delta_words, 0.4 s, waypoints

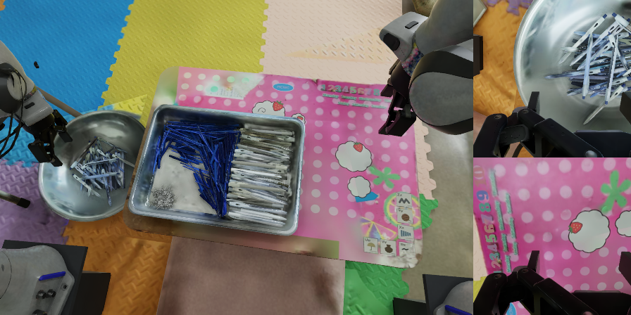R 289 572 315, 0 100 1, -21 1 -98, 88. L -527 764 316, 5 94 -34, -8 34 94, 89. Camera 984, -4 93 36, 100 5 0

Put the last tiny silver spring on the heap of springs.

R left 2 down 1 away 2 tipaway 0 open 1 L right 0 tipaway 0
